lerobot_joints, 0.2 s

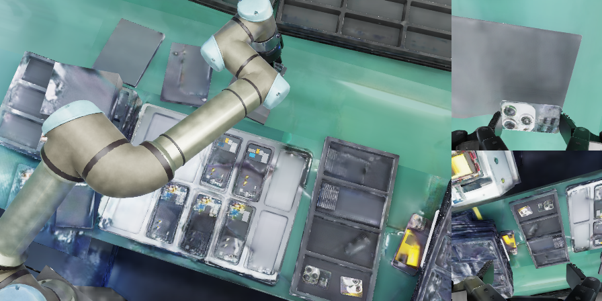R joints 45 -127 110 -94 -71 -42, 374 -327 422, 47 0 -88, -2 100 -1, 88. L joints 78 -32 46 -111 -104 61, 864 154 50, 7 -25 -97, 96 28 -1, 71. Camera 295 -78 1383, 22 15 -96, 58 -82 0
{"right_j1.pos": 45.3, "right_j2.pos": -126.5, "right_j3.pos": 109.7, "right_j4.pos": -94.3, "right_j5.pos": -71.0, "right_j6.pos": -41.7, "right_grip.pos": 100, "left_j1.pos": 77.6, "left_j2.pos": -32.3, "left_j3.pos": 46.4, "left_j4.pos": -111.3, "left_j5.pos": -103.7, "left_j6.pos": 61.3, "left_grip.pos": 81}

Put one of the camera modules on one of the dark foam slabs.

{"right_j1.pos": 45.3, "right_j2.pos": -126.5, "right_j3.pos": 109.7, "right_j4.pos": -94.3, "right_j5.pos": -71.0, "right_j6.pos": -41.7, "right_grip.pos": 100, "left_j1.pos": 77.6, "left_j2.pos": -31.5, "left_j3.pos": 47.1, "left_j4.pos": -113.0, "left_j5.pos": -103.7, "left_j6.pos": 61.3, "left_grip.pos": 67}
